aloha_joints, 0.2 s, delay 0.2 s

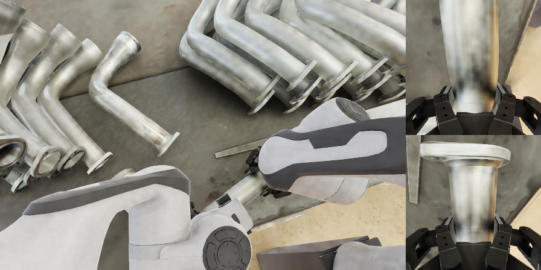R joints 37 -7 -4 -167 61 160 -2, 281 -193 78, -3 35 -94, -93 -36 -10, 54. L joints -27 12 -35 -146 44 151 -73, 218 -11 68, 23 6 -97, -93 -28 -24, 57. Camera 148 4 762, 41 -13 -90, -28 -96 1
[-0.479, 0.203, -0.605, -2.540, 0.776, 2.630, -1.277, 0.67, 0.642, -0.128, -0.064, -2.919, 1.064, 2.787, -0.028, 0.64]

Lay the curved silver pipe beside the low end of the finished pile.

[-0.462, 0.118, -0.661, -2.530, 0.605, 2.572, -1.147, 0.20, 0.569, -0.283, -0.069, -2.971, 0.819, 2.701, 0.160, 0.16]
